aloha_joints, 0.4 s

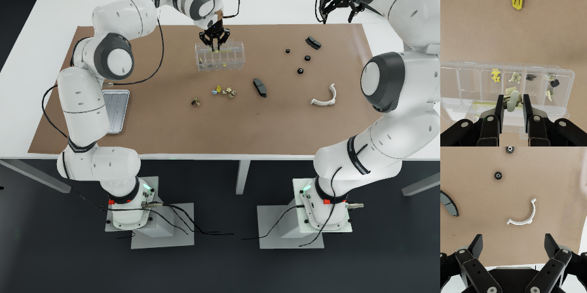R joints -1 -5 1 -99 -3 91 4, 520 -410 337, -6 -6 -100, -3 -100 6, 87. L joints -4 35 -42 -81 24 110 129, 614 45 135, 2 -3 -100, -13 99 -3, 25. Camera -302 3 987, 43 2 -90, 1 -100 -2
[-0.064, 0.616, -0.725, -1.406, 0.420, 1.918, 2.246, 0.28, -0.015, -0.091, 0.014, -1.725, -0.051, 1.582, 0.064, 0.99]

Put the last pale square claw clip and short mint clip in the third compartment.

[-0.145, 0.775, -0.672, -1.232, 0.488, 1.865, 2.311, 0.00, -0.015, -0.091, 0.014, -1.725, -0.051, 1.582, 0.064, 1.00]
